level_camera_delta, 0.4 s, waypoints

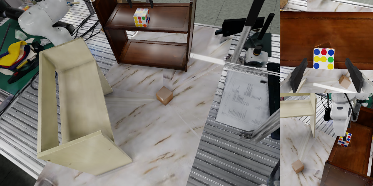R -67 410 694, 5 95 31, 97 3 -26, 84. Camera 771, -15 84 53, 98 18 0

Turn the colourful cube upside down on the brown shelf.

R493502504464504507501
